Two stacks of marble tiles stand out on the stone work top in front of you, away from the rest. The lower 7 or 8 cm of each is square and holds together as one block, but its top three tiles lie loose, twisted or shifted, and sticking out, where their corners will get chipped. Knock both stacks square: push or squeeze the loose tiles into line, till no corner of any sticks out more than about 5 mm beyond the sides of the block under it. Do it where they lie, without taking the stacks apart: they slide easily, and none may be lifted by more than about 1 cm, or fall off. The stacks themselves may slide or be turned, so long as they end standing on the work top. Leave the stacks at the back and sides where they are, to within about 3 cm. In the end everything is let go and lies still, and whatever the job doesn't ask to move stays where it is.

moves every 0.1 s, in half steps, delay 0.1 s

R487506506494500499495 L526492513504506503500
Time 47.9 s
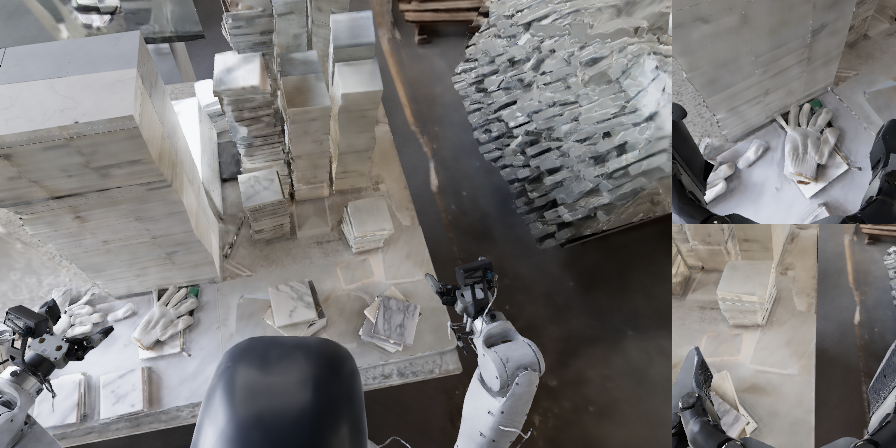C562 R573733344472526592596500529121e569760226 L380731315535527590593498464120e407752211

R472512509488498500495 L553482523508514503500
R463510512486496500500 L568476530510518504500e485494495
R478504508492498499500 L543484520506510503500e475486479
R478504508494498499500 L544492516503512505492
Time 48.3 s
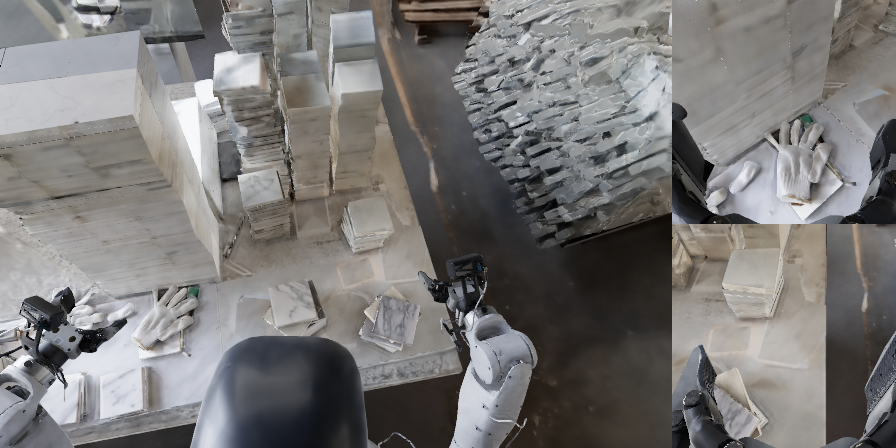C562 R569735345471533590595502530116e570760229 L389727319541523588590502457120e406752212

R472512509488498498500 L557486522507516505492
R466512510486496498500 L568478528509518506495
R479506506492498499500e523492510 L544484518506510503500e482492499
R481506507492498499491e529492507 L546484516508512503495e478490496
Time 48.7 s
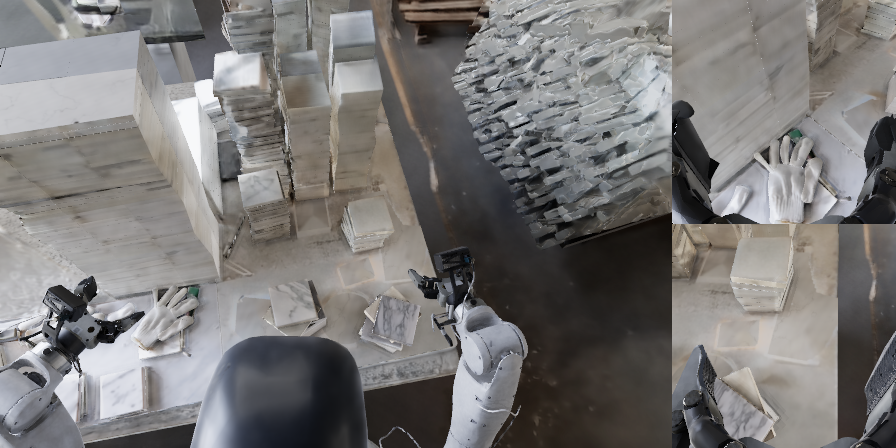C562 R564737347470539587595504531116e571759233 L399724323549521585586507449113e404751213

R473514505488498498491 L558488518507516507495
R466514506486496500495 L571480524509518508500
R479508505492498501500 L546484516508512503500
R479506505492498499500e535486510 L546484516510512504495e480492509
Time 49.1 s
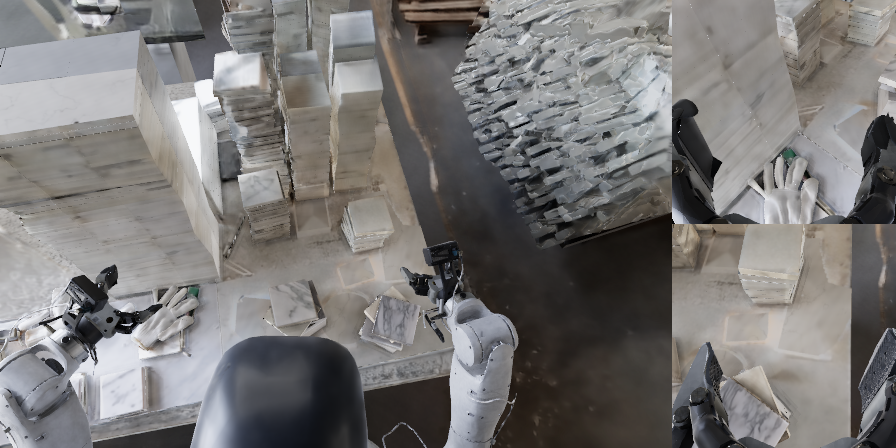C562 R559739348469546583595506532108e574758236 L410721327556519581580513442109e401750215

R473512505488498498500e544482516 L557484520509516508495e474490512
R469514505486496498500 L572486520509520510500
R479508503490498498500 L544488514507512505500
R477506502492498499491e532484516 L546488514508514503494e480490513
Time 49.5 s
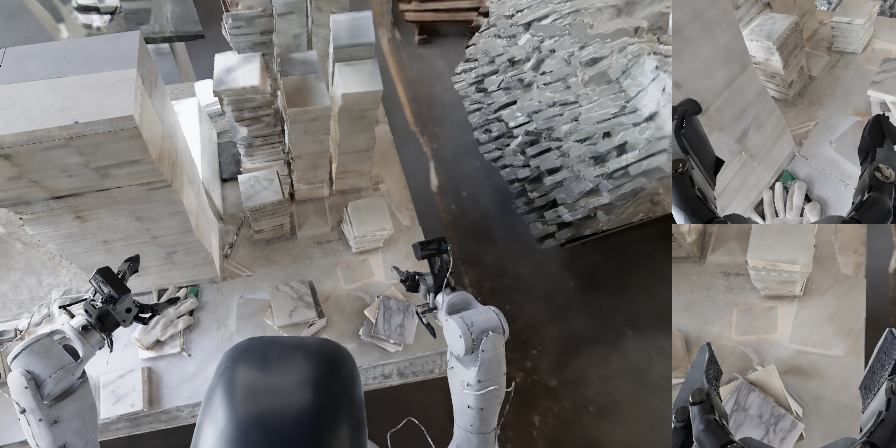C562 R554742348468553579594509532108e580756239 L421719331563517576573521435105e398749219

R473512502488498498491e539478519 L560488518511518508494e470486519
R469516503486496498494 L572490518510520512500
R479508503492498499500 L545492512507512505500
R478508500490498498500e531478518 L545492512509514506495
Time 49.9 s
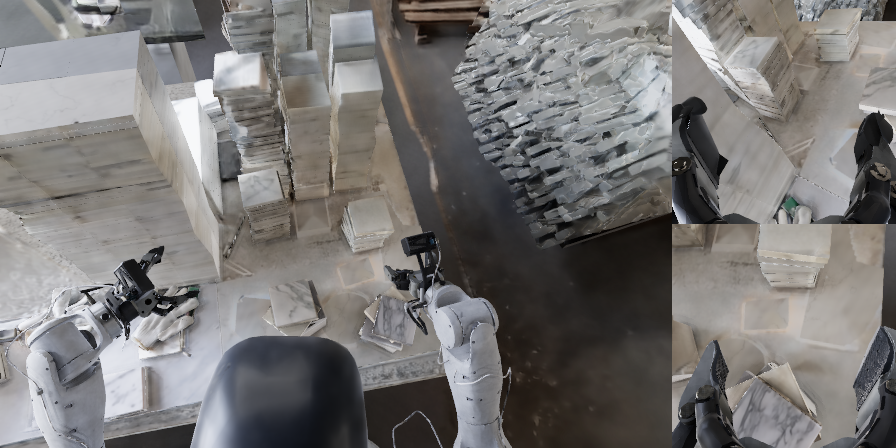C562 R549744348468559574594511533099e584752243 L432716334570516570564529429100e395748224

R470514499486498500500e540470525 L560494514510518510495e467480529
R472516499486496498500 L566490515510520510500e456472529
R468518497484496497492 L567502511510522514494
R462518496482498499492e518474536 L571502512511524516494
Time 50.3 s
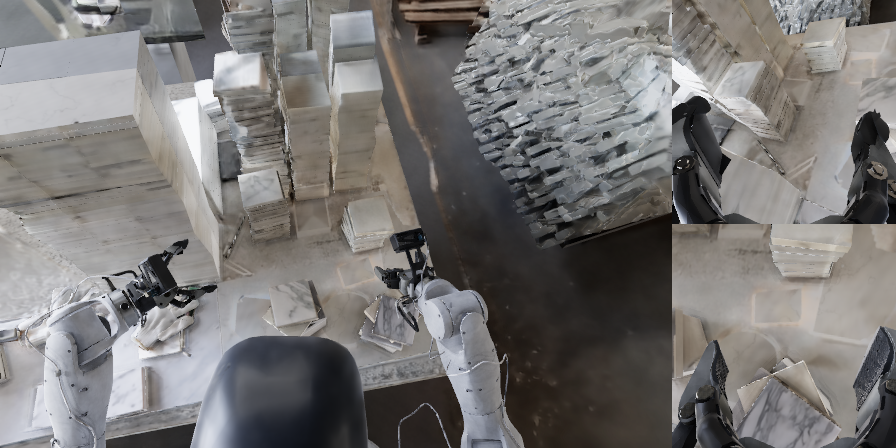C562 R543747348467566567594513533098e589749248 L443715337577516562553539424095e391745230

R468512499488498500495e527470529 L557498510510518510500e479480537
R472514497487496496494 L555504509512520514494e461466536
R461520493482496497495 L565514509513526520494
R468512495488498500500e514476527 L546510504508518514500
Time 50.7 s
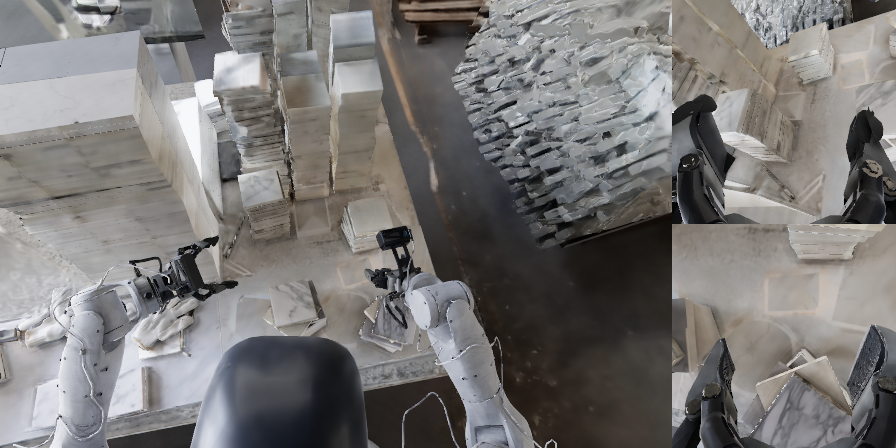C562 R536750347467574559593516532089e591744254 L456716339584519551536550422087e387741238

R469514493488498500500e520470526 L540512501508516514494
R469522491482498497500 L550522503511524518494e464450543
R454524486478496498500 L555530499510528522491e461438552
R452522486480496499500e491476541 L547538498510526526494
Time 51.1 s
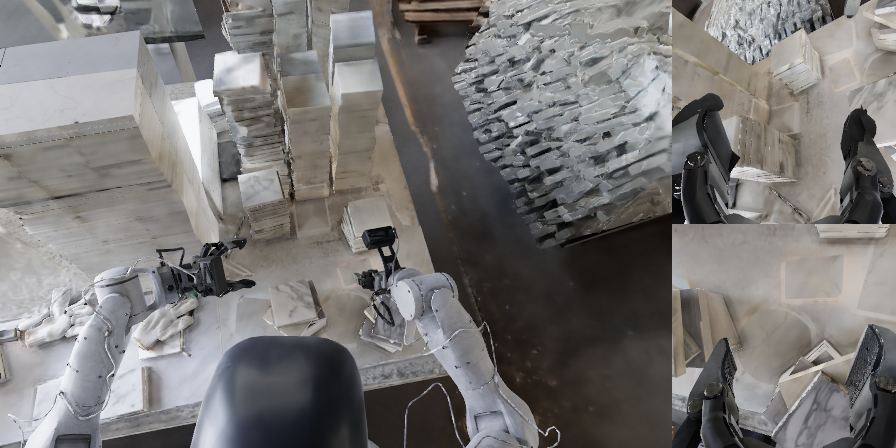C562 R529754344466580549593520531087e591740261 L466719339588526539517559422080e382733247

R452520484480496499500e503466541 L540540493510528526492
R458522483478496496500 L534540492510528526494e480440547
R459520481478496498500 L524546490510526526492
R455520480480496499500 L518548487508526526495
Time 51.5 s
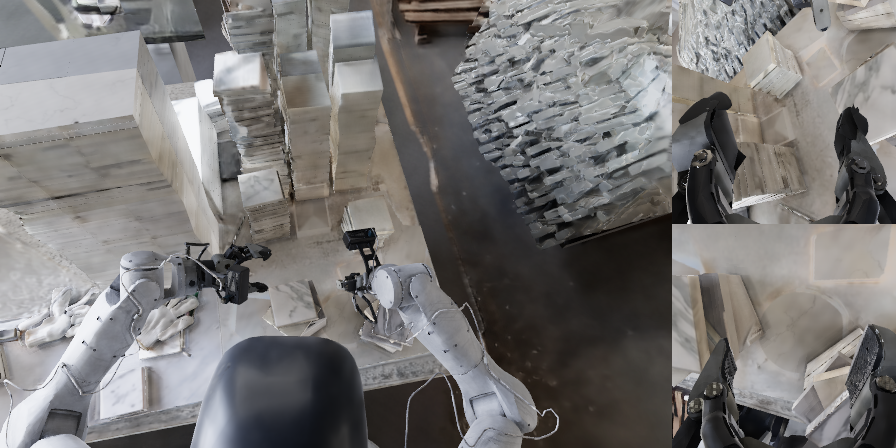C562 R519758340465587535592525530087e590735269 L474728337588540524490566426070e378722256

R457518480480496499500 L511550484505526527500e489442539
R455518478478496498500e489464539 L503550482505526527500e492440537
R476510488488498498500e500468526 L495552481505526527500
R494502501 L491552480503528527500
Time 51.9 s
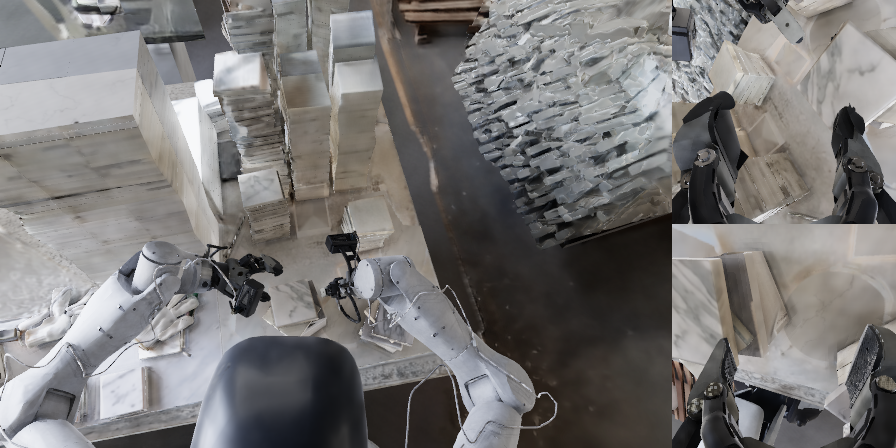C562 R510762336465591521591529529087e588729275 L476738333583556510464565433067e377712263

R504500503 L485550479503528527500
L481548479503526527500
Re519470507 L476546476502526527500e502442527
Re523462510 L474546475500528526500e503438527
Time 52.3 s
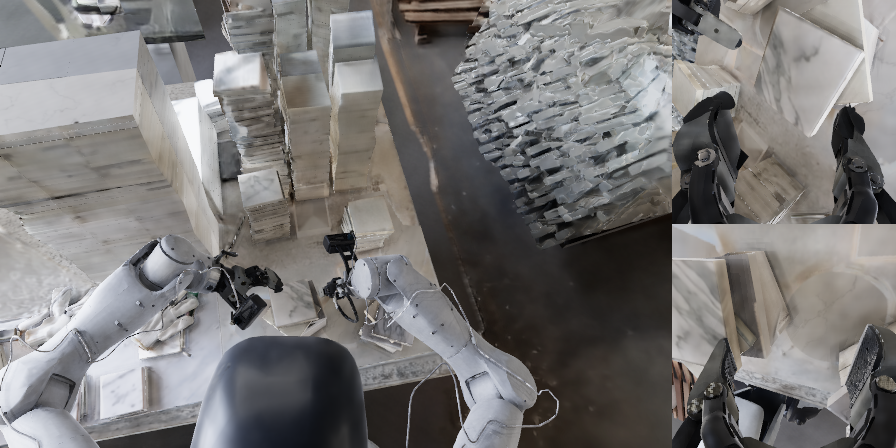C562 R510762336465591520591529529087e588727277 L473749328571570495440558445067e378705269

R508500503 L465542482502524527500
L470532483501520520500
L476524486500518514500
Re517464509 L487514494501510508500e504468511
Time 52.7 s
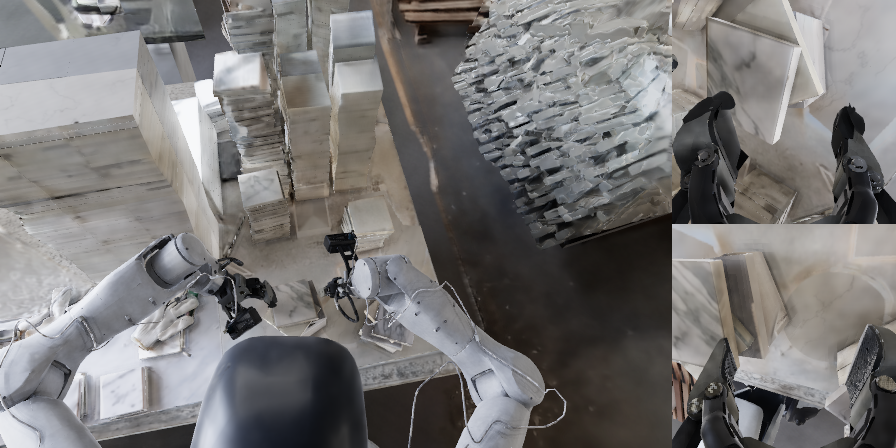C562 R510762336466592521592528529087e591724278 L467757323557581485423547457067e379697273

Re519460509 L489510496501506508500e503466509
R509498506 L483510495500508510500
R500500500 L485510493499510508500
L489508496501508506500
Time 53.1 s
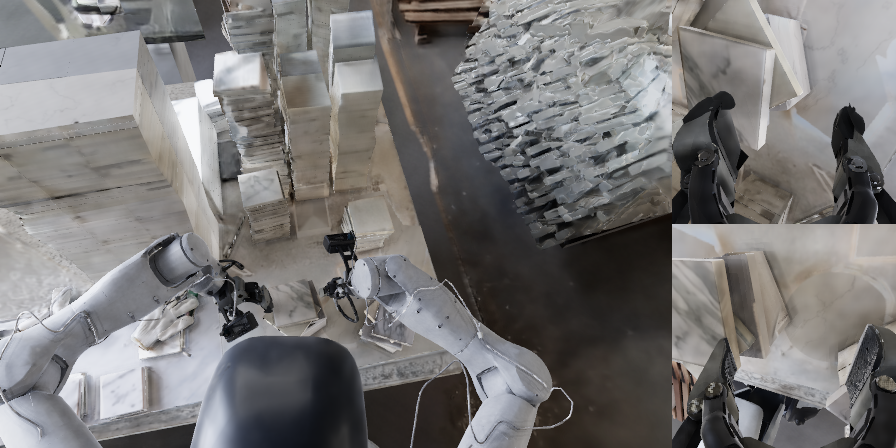C562 R510762336466592521592528529087e593720279 L464759322551584481417542462067e380692275

Re511472506 L490508496501506506500
Re513468506 L491508494499506504500e505476507
R506500503 L491508494499506504500e507472507
L486508500501506508500
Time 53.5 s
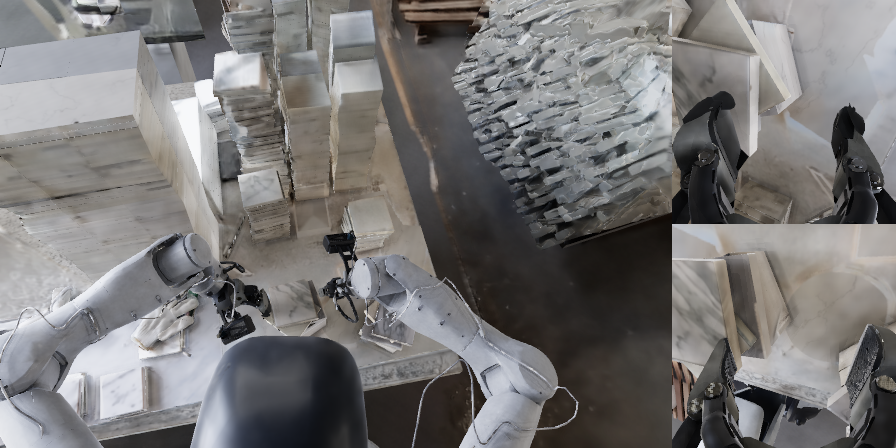C562 R510762336465591521591528529087e594717279 L462761321547585478414539466067e380689276

L494504501
hold
hold
hold
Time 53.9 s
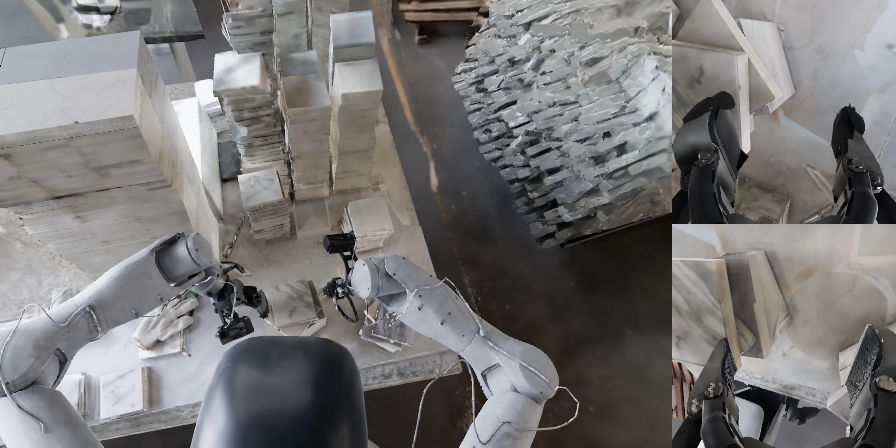C562 R510762336465592521592528529087e594716279 L461762321545587478413537468067e381687277

hold
hold
hold
R492514501 L500512502
R486530500 L501526504
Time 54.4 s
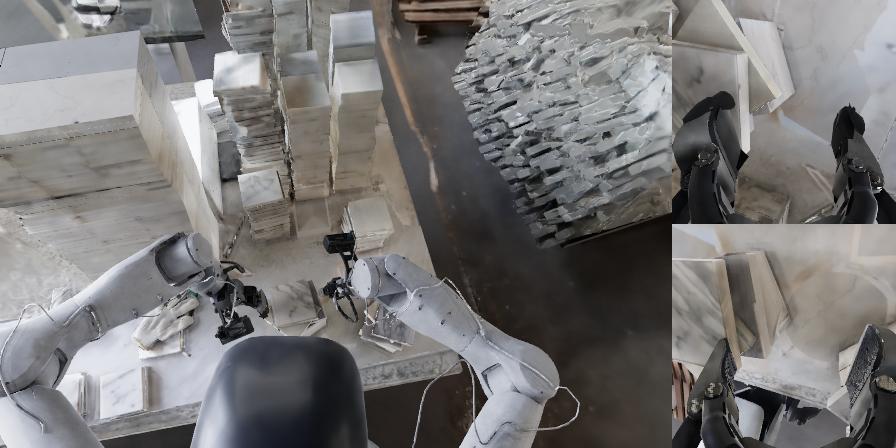C562 R510762336465591521592528528087e594716279 L461762321545587478413537468067e381687277

R483540495 L504538503
R487542494 L504542501
R483528493 L510528502
R479512492 L518512503e514492513
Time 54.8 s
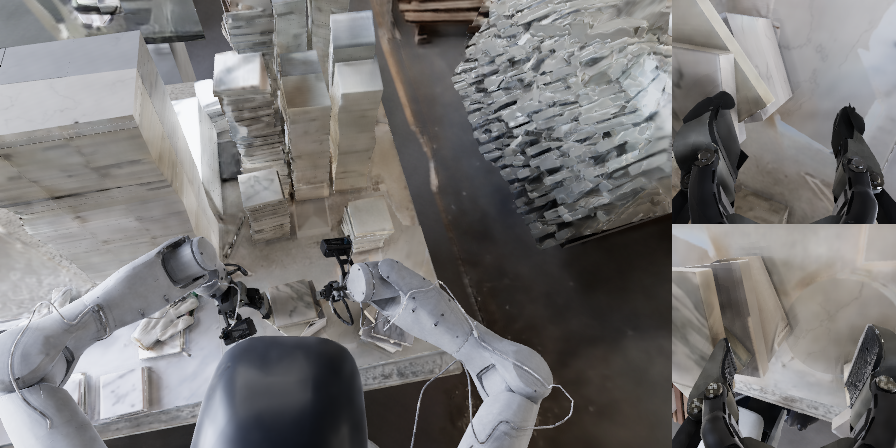C562 R508769336466592521592528528087e592719279 L462768322544587478413537468067e383690278

R480502499500490500500 L517502497500492500500e502490502
R483500503500484500500 L510500490502486500500
R481500505498474502500 L513498474500476498500
R479500506498466502500e484476522 L518498467498470498500
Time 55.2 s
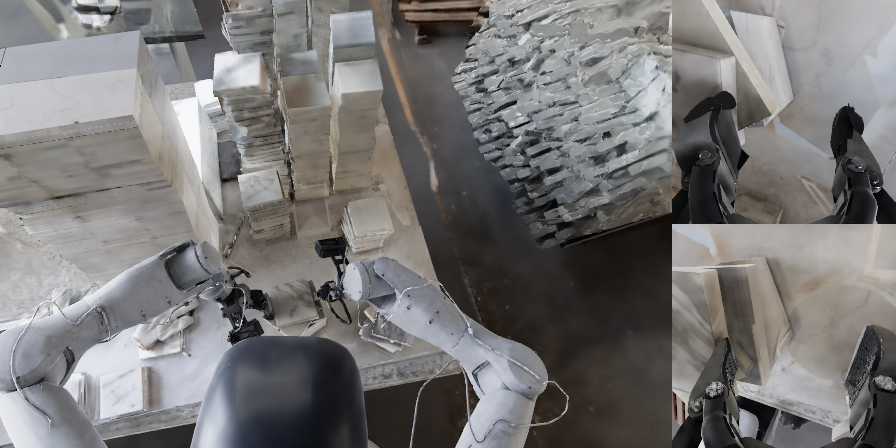C562 R506770337464592518590528535086e590719281 L464770321546587482416536460066e382690277

R477500506498464500500e479474525 L521498461500468498500e469510468
R476498508500462500500 L523496463501468496500e473502469
R471498505500462502500 L520496465500470498500
R471498505498464502500 L522496469502468500500
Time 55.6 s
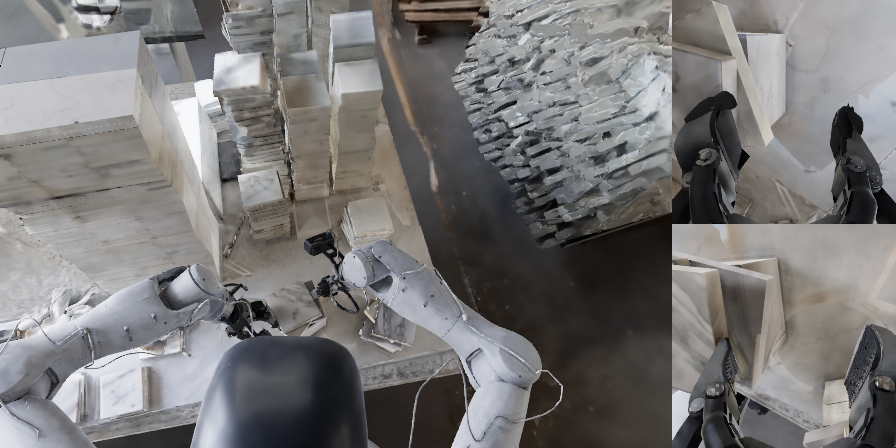C562 R504770340461592509578528556085e586715285 L467770314549587493428536440065e376692271

R478498498498478500500 L516496480502482498500
R478498496498482500500e483478517 L515494482500486498500e494482497
R478500498500476502500e481474519 L515494486500478498500e496476499
R476498498500476502500 L513496486502482500500
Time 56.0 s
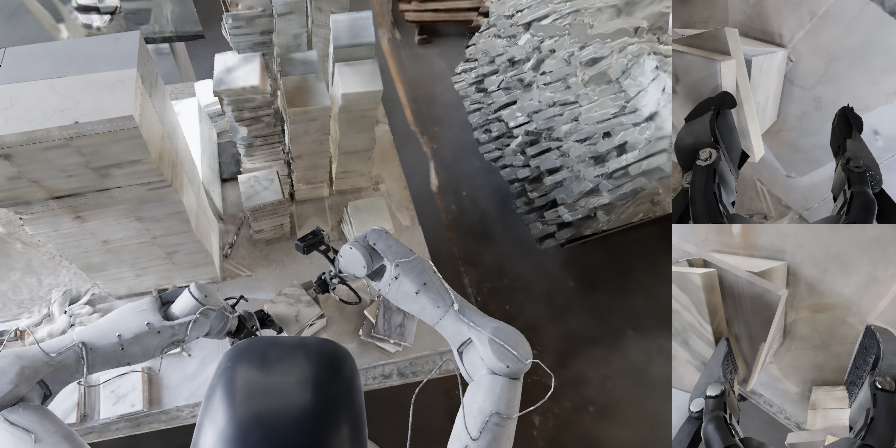C562 R501770342460592502568528568085e582712288 L470770310550587501439536429065e374693268

R481498495500486500500 L507496493502490500500
R483498493498488500500 L509496495502490498500
R483500495498484502500 L509496495502488498500
R481500495500484502500e482480513 L511496494502488498500e502488502
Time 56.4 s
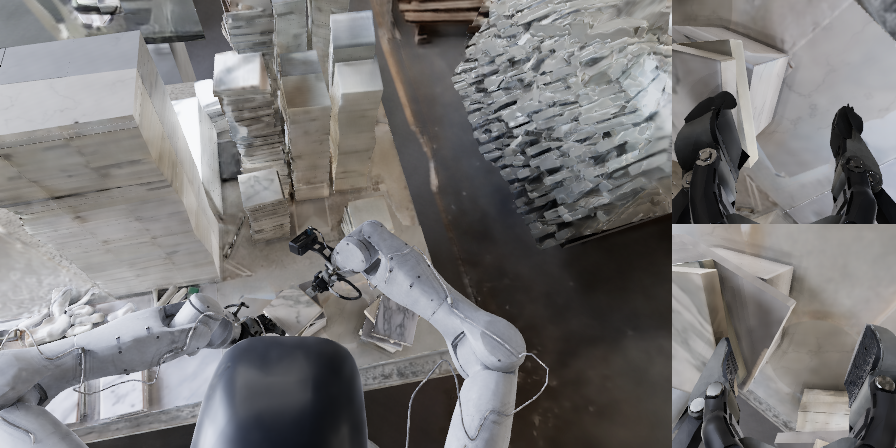C562 R500770343460592498560528575085e579710291 L472770307549587506446536424065e374692268

R481500495500484500500e483476513 L511496494502486500500e503488505
R481498495500482500500 L509496493502488500500
R483500493498488500500 L509496495502492498500
R487500492 L504496501
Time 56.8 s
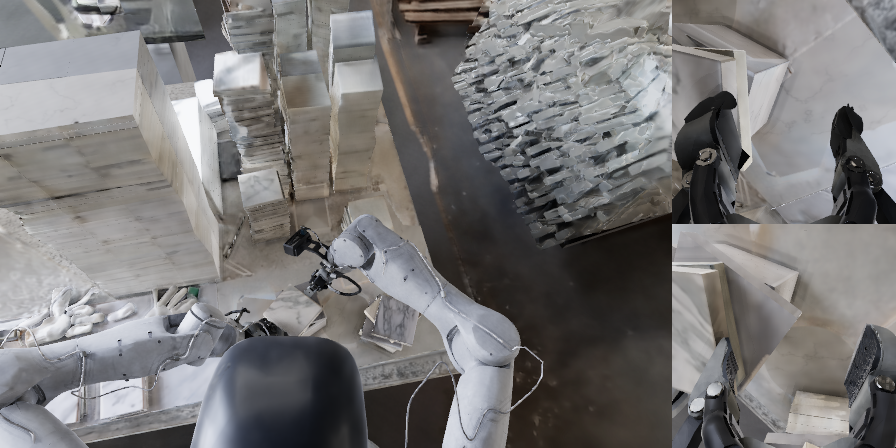C562 R498770344461592495553528580085e576707292 L473770306548587511453536419065e374691268

R490500490 L502498502
R490500490 L501498504
R491500490 L501498504
R491500490 L501496504
R491500490 L501496504
R491500490 L499498504
R491500492 L499498504
R491500492 L501498504
R493500493 L501496504
R493500493 L501496504
R493500493 L501498504
R493500493 L501498506
R493500493 L501496506
R493500493 L501496506
R493500493 L501498506
R493500493 L501498506
R489498494500494502500 L501496504500496500500
R484498497500490502500 L501496504500492500500
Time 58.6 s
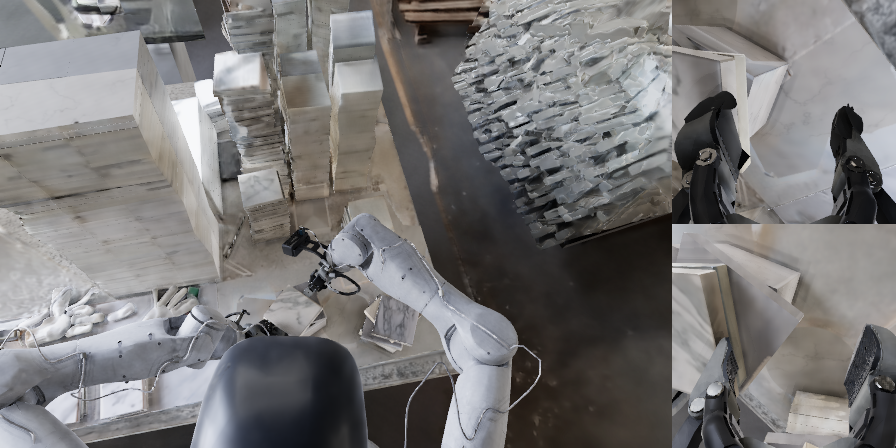C562 R497770344461592494552528581085e575707293 L474770305548587511454536419065e374691268

R495498503498496500500 L496496497502498500500
R509498508498502500500 L493496491
R509512506e506486501 L495510493
R507526505e504490501 L499524494
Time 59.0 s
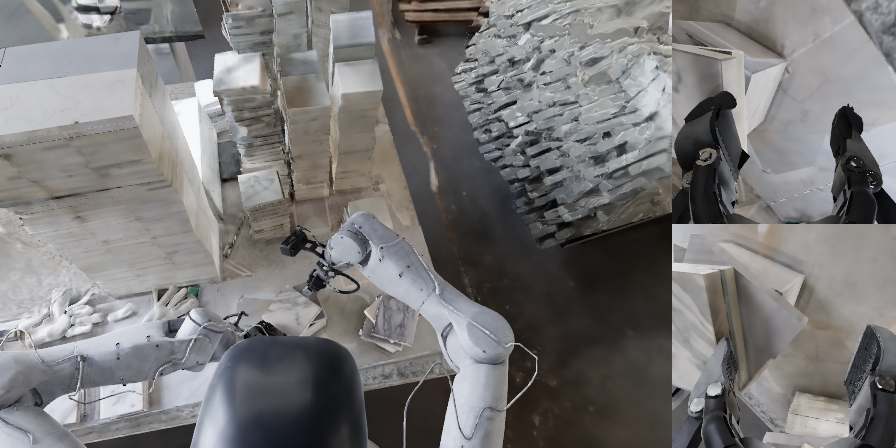C562 R496770344460591492550529582085e574706293 L473769305548587513456537418065e373691267

R506520499 L504522501
R502518490 L509510510
R510518488501508496500 L504502515500510500500
R518518489498516498500 L497498520502516498500
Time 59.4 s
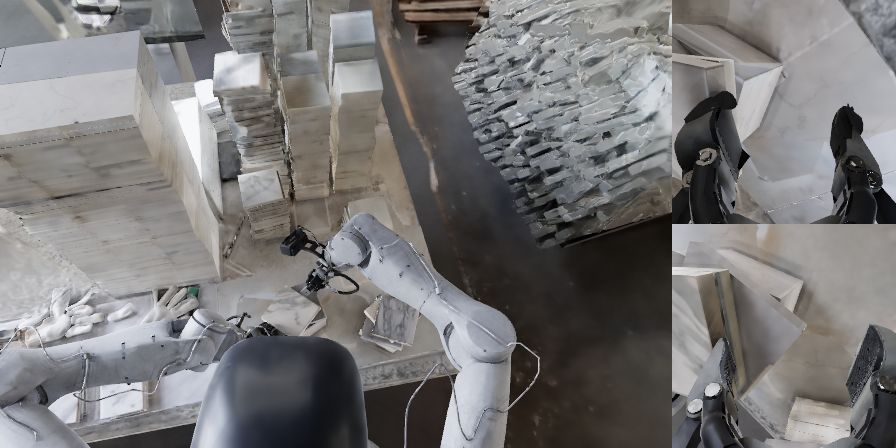C562 R496770344459591494551528581088e575705293 L473773305548587511454536419065e374692269

R529518487496526497500 L493494531502524498500
R535518484496532497500e548502480 L490494537502534500500
R538518482498534498500 L488494545502536498500
R538518480499534496500 L490492545502534498500
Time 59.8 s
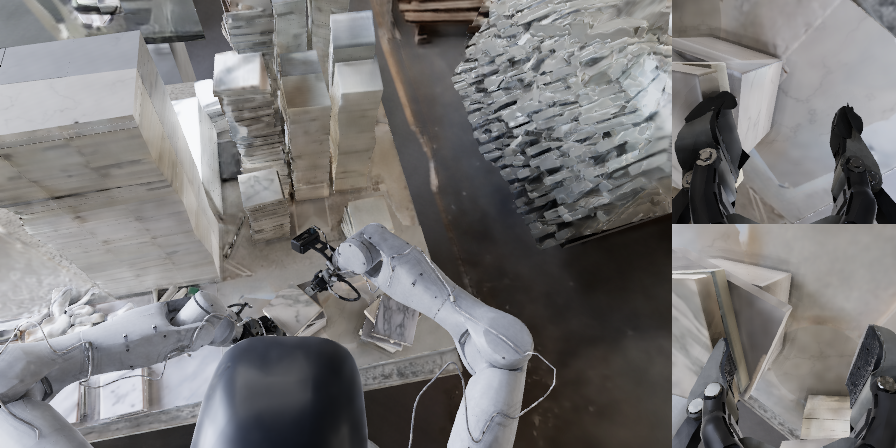C562 R500770344458591503567529568087e582705290 L471773309549587500437536431065e376691271

R532518477496532497500 L493492543502530500500
R526518476496526497500 L496494538502526498500e532464536
R520518477496520497500 L499494532502522498500e531460532
R500500500500500500500 L500500500500500500500
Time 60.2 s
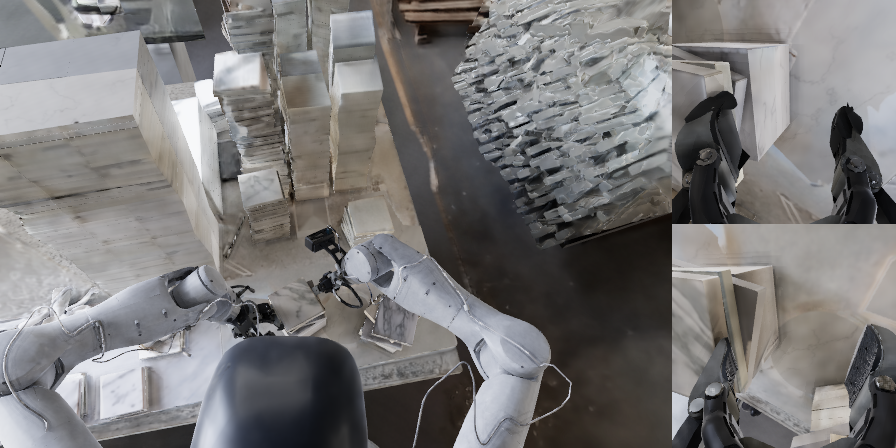C562 R505770343460591511579528554086e588705287 L470773315549586489424536446065e380687276

R500500500500500500500 L500500500500500500500
R500502500500510498500 L498498502500506500500
R502502498 L499498508
hold
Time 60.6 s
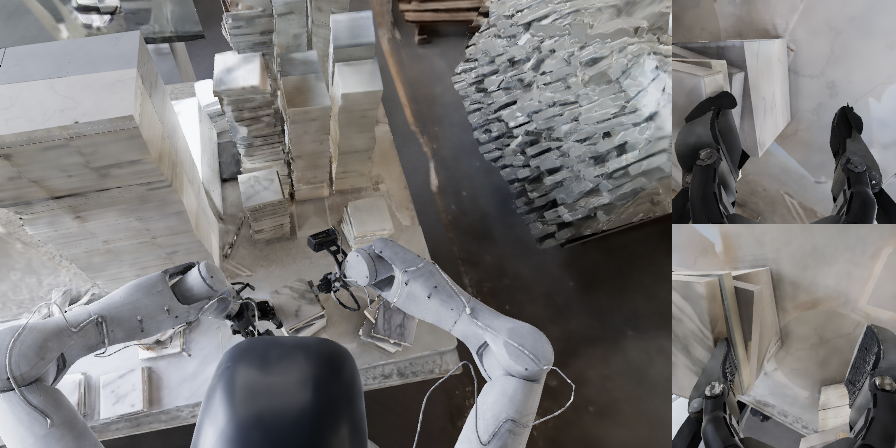C562 R505770342461591513581528551086e589705286 L469773316548587488423536448065e382686277

hold
R511502506495492503500 L502494502503492494500
R518504511489484504500 L500492502508482491500
R518508513491492503500 L498494500505488495500
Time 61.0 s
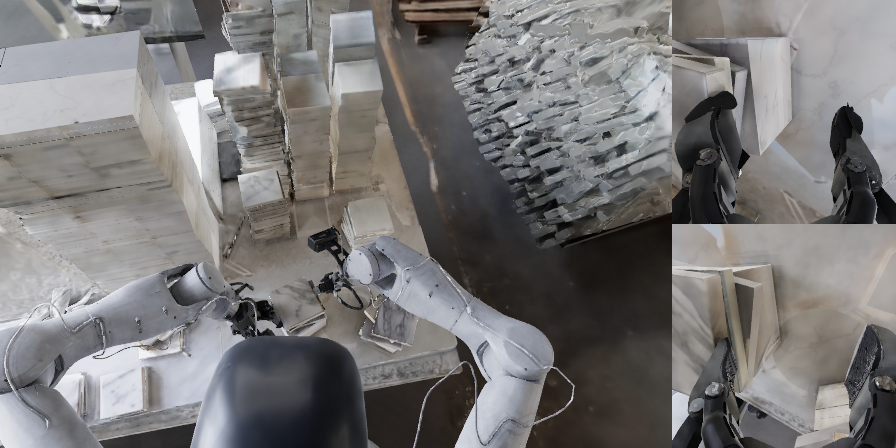C562 R506770342459591509578531555086e589705286 L469773317551586492426539445065e381686276

R512510514 L499500492e498486498
R501512504 Le505480505
R498512502 L496500497
R494508499 L498500498
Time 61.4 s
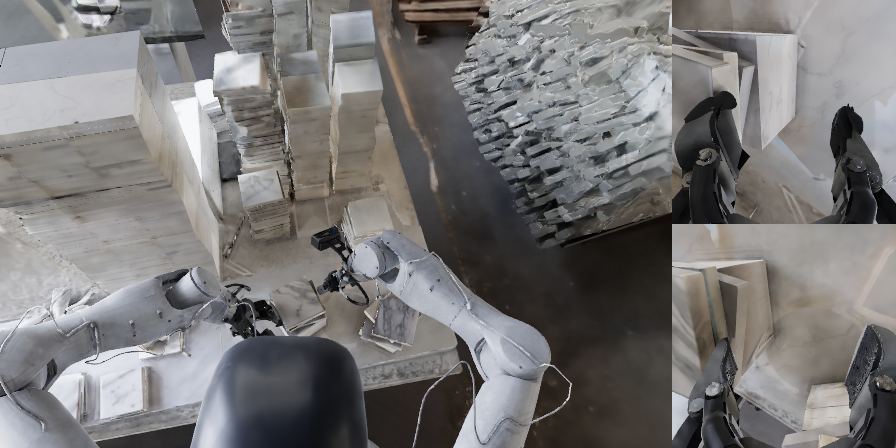C562 R507772343457590505577533555086e588706287 L469772317552585495428541443065e379684275

R494504499 L502502498
R490500498 L506502503
R489500496 L511500506e514484513
R495500493502506498500 L507500509500504500500e518480515
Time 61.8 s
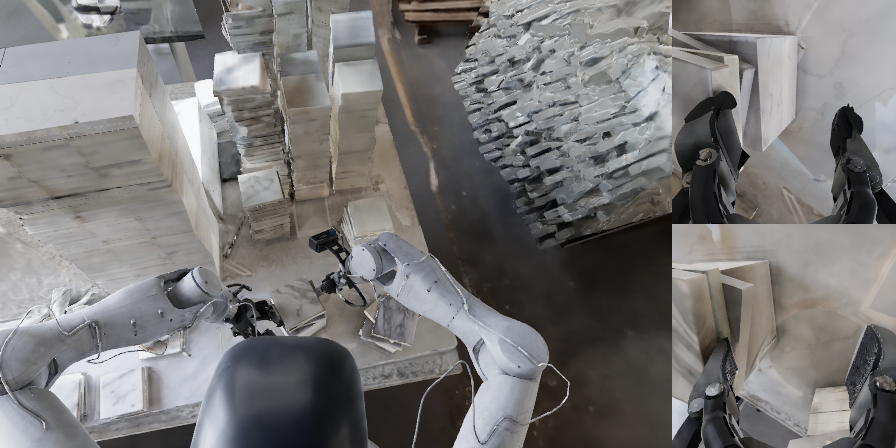C562 R506773343458591506577532555086e588706287 L470772316552585494428540443065e380684276

R498498489502510500500 L502498514502510500500
R503500484500512502500 L499496518502514498500
R505500483500514502500 L501494518502516498500
R503500482500514502500 L501494518502516498500
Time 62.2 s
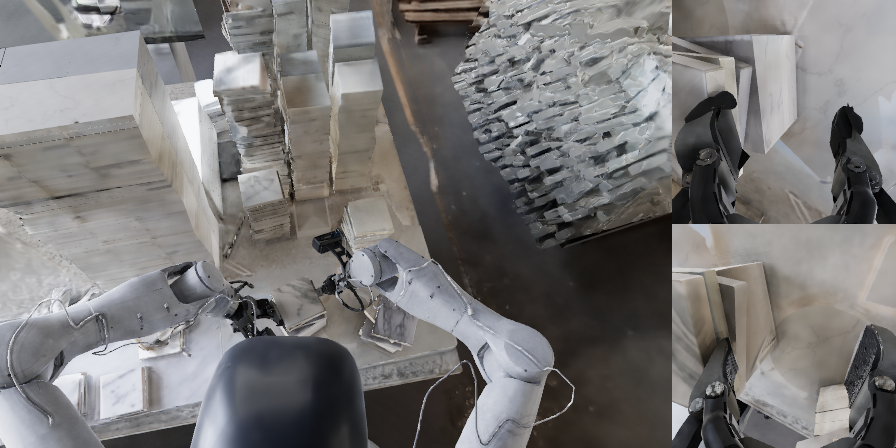C562 R507773342459591511582531548085e590707285 L470773318551585489424539449065e383682278

R498498487498506502500 L502494514502508498500
R498498487498506502500 L502494513502508498500
R500498486500510502500 L504496515502512498500e520484516
R500498486500512502500 L503494517502512500500e524484516
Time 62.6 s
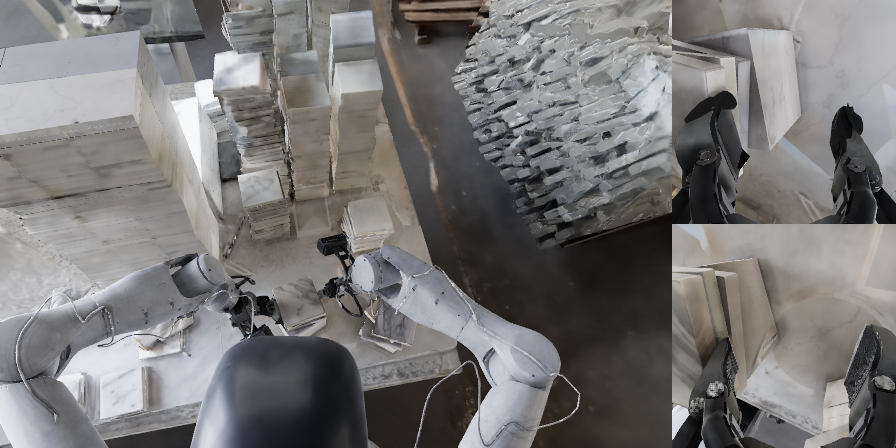C562 R509774340460591514586531541085e593707283 L469773319550585485420540456065e385681280

R500498486500510502500 L502494514502512500500
R496498489 L504494511502506498500
R493498493 L505494507
R493498495 L505494505
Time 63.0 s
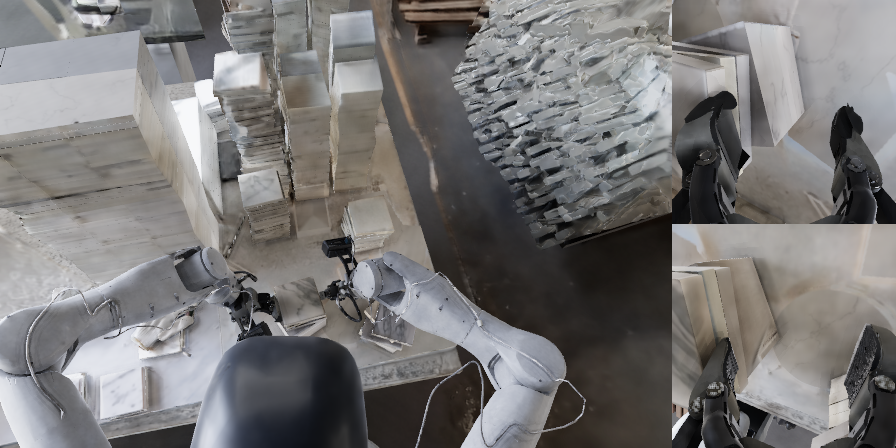C562 R510774339461591517588531535085e595708282 L469773321549585482417539461065e388679282

R493498495 L505494505
R493498495 L505494507
R493498495 L505494507
R493498495 L505494505
R493498495 L505494505
R493498495 L505494505
R493498495 L505494505
R493498495 L505494505
R493498495 L505494507
R493498495 L505494507
R506496499498498500500 L494494501500500500500
R518494503500498498500 L482494497
R519502507 L482502497
R517512509 L487512496
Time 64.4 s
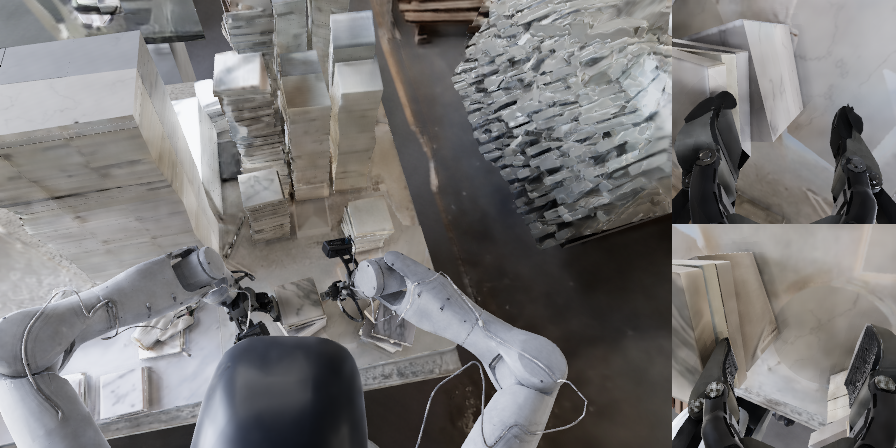C562 R511773338461591516588531536086e596708281 L467772321549585483417540461065e387679282

R507516507 L496516497
R503518505 L502520500
R495510503 L506514503
R492504501 L508506503
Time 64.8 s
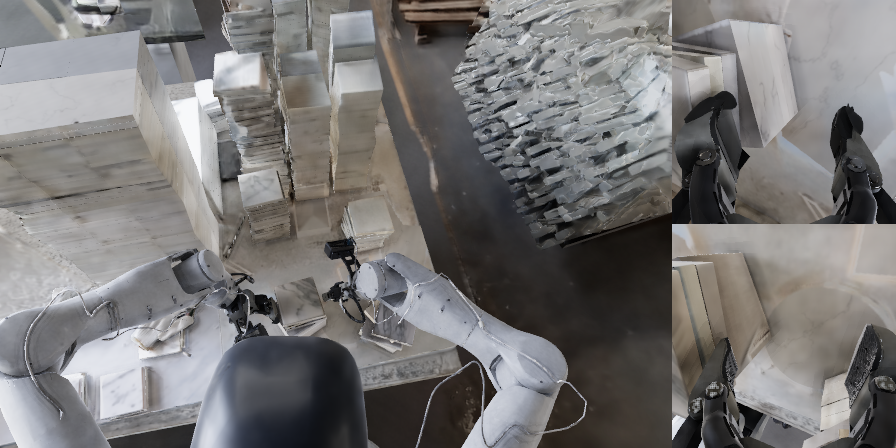C562 R511776338461591516588531536086e596708281 L467775320549585482417540461065e388680282

R489500502 L509500506
R490500500 L513500508
R489500502500494498500 L508500501500494502500
R486500502500488500500 L507498493502490500500
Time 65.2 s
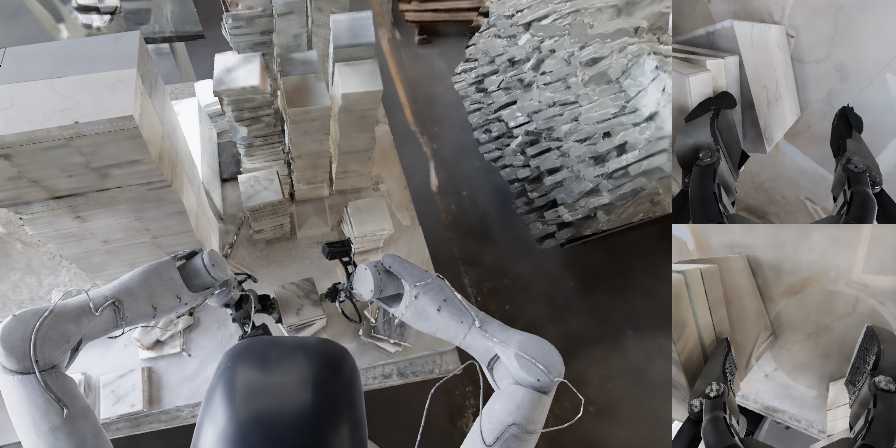C562 R510777338462591516588530536086e594709282 L469776321548586482417539460065e388681283

R481498503500480500500 L509494483502484498500
R479498505500476500500 L510494475500478498500
R484498501500484500500 L511494482498488498500
R484498501500486500500 L511494484498490498500
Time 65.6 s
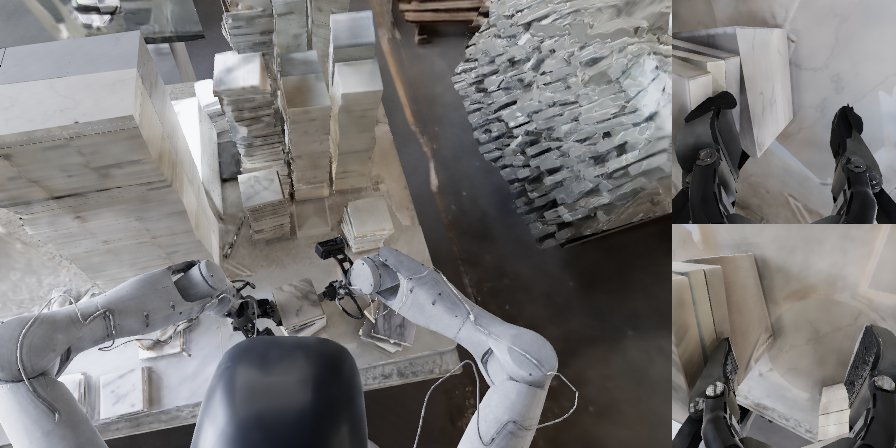C562 R508777339461591512584530546085e592708284 L469776318549586489422538450065e385682280

R482498501500482502500 L511494484500486498500
R482498501500484502500 L511494484500488498500
R486498500500490500500 L510494490500492498500
R486498500500490500500 L510494491503492496500
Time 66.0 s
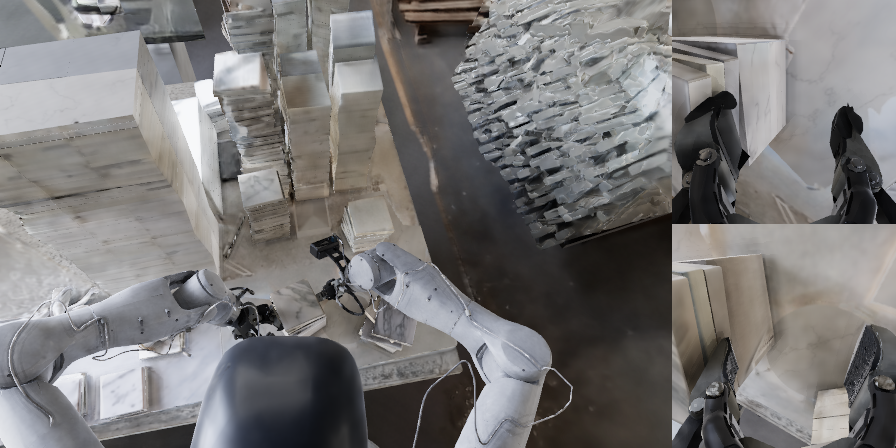C562 R507777340460591508579530553085e589708286 L469776315550586493427537443065e382683277

R484498499500486500500 L510494490503490496500
R484498499500486500500 L510494490500490498500e497490495
R484498499500486500500e485508506 L510492490500490498500e498488498
R486498498500490502500e489510502 L507494497502494498500
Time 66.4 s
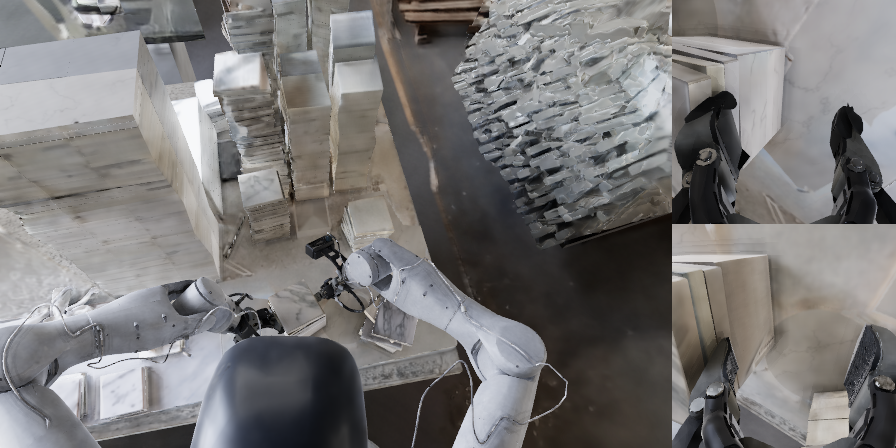C562 R505777341460591505575530560085e587707287 L470776313551586497431538438065e380683276

R489498496 L506494501
R490498496 L505494505
R492498497 L505494505
R492498497 L505494505
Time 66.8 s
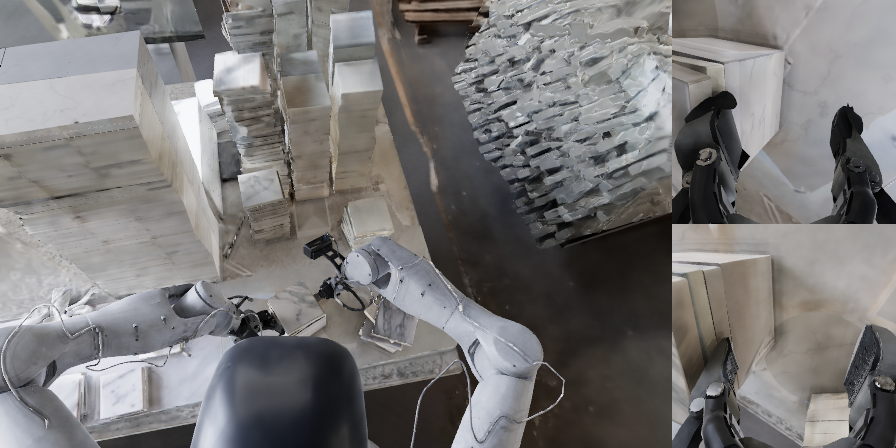C562 R505777341459591504573530561085e586708287 L471776312551586497432538437065e380682276

R490498496 L505494505
R490498496 L505494505
R492498497 L505494505
R492498497 L505494505
R492498497 L505494505
R490498496 L505494505
R490498496 L505494505
R492498497 L505494505
R492498497 L505494505
R490498498500496500500 L506494503500496498500
R490496500500492500500 L508494503500492498500
R487496502500492502500 L510494504502492498500
R489496502500492502500 L510494504502494498500
R499496508 L499492496
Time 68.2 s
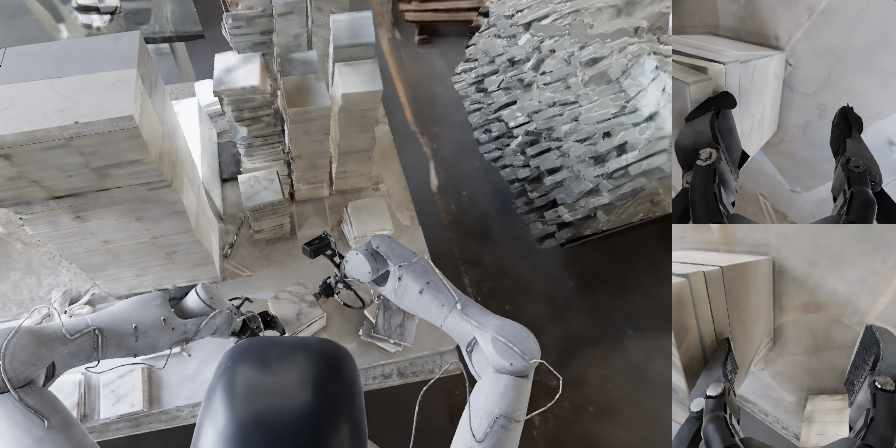C562 R505777342459591502571530564085e585708288 L471776311550586499435537434065e379682275

R510494514 L488492490
R519478519502498500500 L482474477502498498500
R527464523502496498500 L482456464500494500500
R539446523505492497508 L507438461498490498500
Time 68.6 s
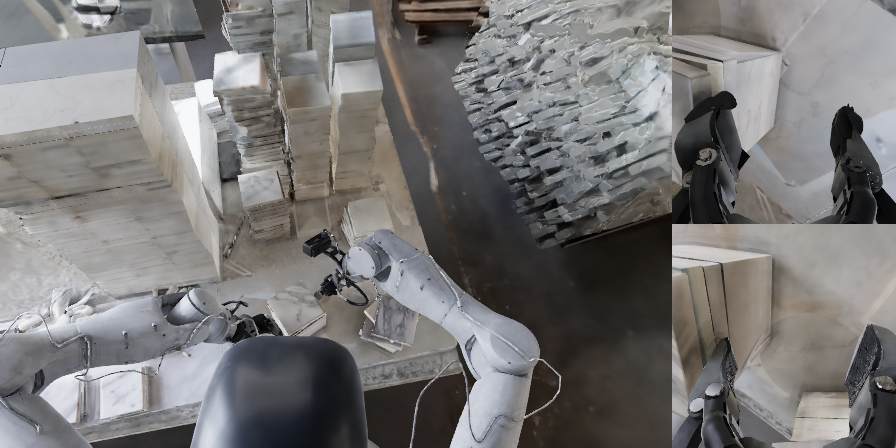C562 R506775343459591500568531567086e585707288 L469773308551586501437539433065e376681271

R549440525505488495508 L529428460500486498500
R555448524505488495511 L547438463500486498500
R557462524507490495507 L556454469500488498500
R552474519505492495505 L547470476500492498500
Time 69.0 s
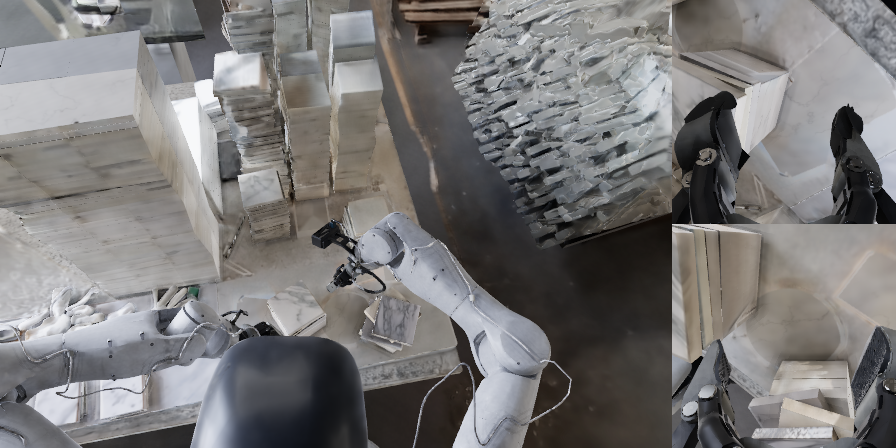C562 R515765346462592498562527574097e587702288 L475761301552585506445538426065e374678269

R554478519505490495507 L552478481500492498500
R557480520505488495506e515468496 L562484482500488498500
R555484520505492495500e513466496 L556486483500490500500
R558488518505492493507 L555492485498490500500e542512542
